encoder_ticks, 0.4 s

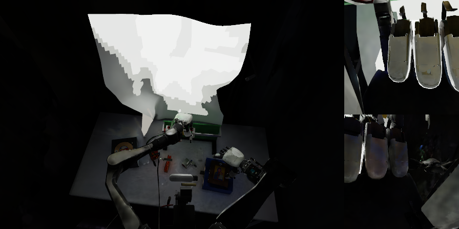R joints -88 -26 44 -5 85 -42, 310 -235 187, -18 70 -69, -83 -49 -28, 96, tips 38 133 71, 41 7 80, 26 76 7, 41 75 -8, 54 72 -21. L joints 3 -89 76 66 38 -22, 522 -82 201, -10 -79 -61, 99 -13 0, 36, tips 45 -101 68, 44 -39 71, 25 -71 7, 30 -78 -18, 50 -69 -22. Camera -93 22 1288, 56 0 -83, -2 -100 -2
1050,1753,2544,1996,3017,1573,96,38,133,71,41,7,80,26,76,7,41,75,-8,54,72,-21,2084,1036,2915,2799,2482,1797,36,45,-101,68,44,-39,71,25,-71,7,30,-78,-18,50,-69,-22

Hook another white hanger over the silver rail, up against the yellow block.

1050,1753,2544,1996,3017,1573,96,38,133,71,41,7,80,26,76,7,41,75,-8,54,72,-21,2083,1053,2907,2790,2477,1807,0,45,-101,68,44,-39,72,25,-71,7,30,-78,-18,50,-69,-22
